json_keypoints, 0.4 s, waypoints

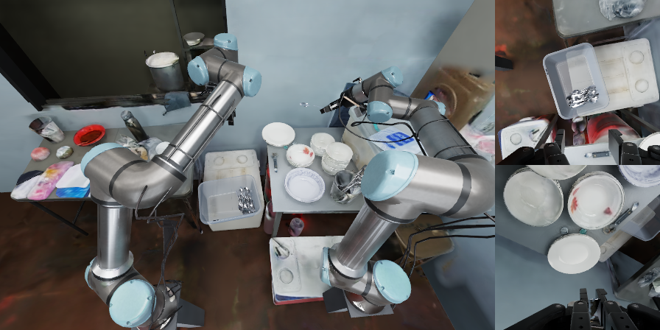R 702 -364 348, 45 45 -77, -60 79 12, 13. L 628 72 387, 0 0 -100, 99 -17 0, 52. Camera -97 50 971, 62 -3 -78, -7 -100 -1
{"right": {"points": [648.0, -418.9, 440.2, 712.3, -377.5, 346.2, 692.6, -351.3, 350.1]}, "left": {"points": [628.3, 72.0, 506.9, 663.5, 66.0, 386.7, 592.2, 78.5, 387.0]}}

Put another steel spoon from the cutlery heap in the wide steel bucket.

{"right": {"points": [577.7, -606.5, 481.7, 637.4, -594.0, 377.9, 634.3, -574.4, 380.4]}, "left": {"points": [628.1, 72.1, 507.7, 663.2, 66.2, 387.5, 592.1, 78.6, 387.8]}}
